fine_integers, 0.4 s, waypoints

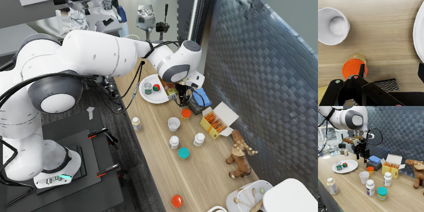R 633 70 103, -7 0 -100, 2 100 0, 83. Camera 355 -364 873, 19 48 -85, 93 -37 0
63289,7044,10262,-341,-30683,9,8339

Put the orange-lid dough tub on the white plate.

65833,477,8563,-41,-31398,-51,8317
